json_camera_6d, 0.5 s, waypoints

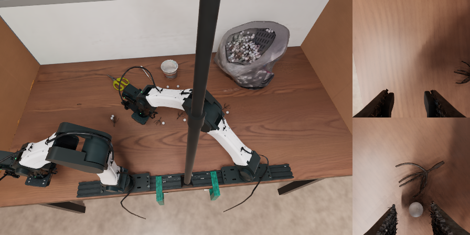R -166 6 985, -23 36 91, 51 -75 42, 27. L -512 233 794, -32 47 83, 6 -86 51, 27. Camera 879, -2 -51 -86
{"right": {"position": [-0.166, 0.006, 0.985], "rotation": [-0.829, -0.559, 0.014, 0.511, -0.748, 0.422], "gripper": 0.027}, "left": {"position": [-0.512, 0.233, 0.794], "rotation": [-0.945, -0.216, -0.244, 0.064, -0.859, 0.509], "gripper": 0.027}}

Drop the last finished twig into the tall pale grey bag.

{"right": {"position": [-0.256, 0.028, 0.949], "rotation": [-0.546, -0.804, -0.237, 0.750, -0.595, 0.289], "gripper": 0.027}, "left": {"position": [-0.512, 0.233, 0.794], "rotation": [-0.945, -0.216, -0.244, 0.064, -0.858, 0.510], "gripper": 0.027}}
